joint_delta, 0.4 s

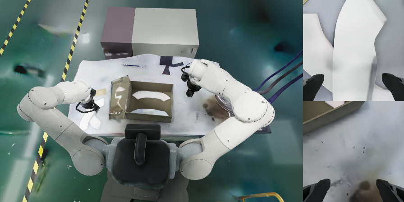R joints -120 51 112 -105 76 47 37, 421 -259 201, 14 -3 -99, 87 -47 13, 59. L joints 134 45 -91 -100 -109 38 -10, 360 374 34, 0 0 -100, -43 -90 0, 74. Camera -142 -38 1150, 46 2 -89, 4 -100 0

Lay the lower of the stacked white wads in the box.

R500500500500500500500499 L525500494510497489506499
